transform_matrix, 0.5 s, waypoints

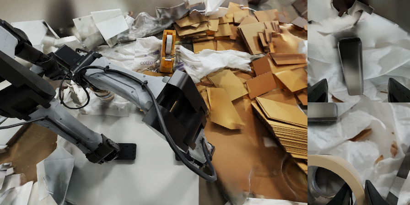R 316 230 123, 49 20 -85, 47 -88 6, 16. L 367 457 90, 14 -10 -99, 88 47 8, 63. Camera 54 6 561, 32 1 -95, 2 -100 -1
right matrix: 0.738 0.468 0.486 0.316 0.424 -0.882 0.204 0.230 0.524 0.055 -0.850 0.123; gripper: 0.016
left matrix: -0.455 0.880 0.139 0.367 0.878 0.469 -0.099 0.457 -0.152 0.077 -0.985 0.090; gripper: 0.063

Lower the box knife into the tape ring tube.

right matrix: 0.733 0.480 0.482 0.317 0.422 -0.877 0.231 0.242 0.534 0.034 -0.845 0.128; gripper: 0.000
left matrix: -0.482 0.871 0.093 0.360 0.866 0.490 -0.102 0.461 -0.134 0.031 -0.990 0.072; gripper: 0.064
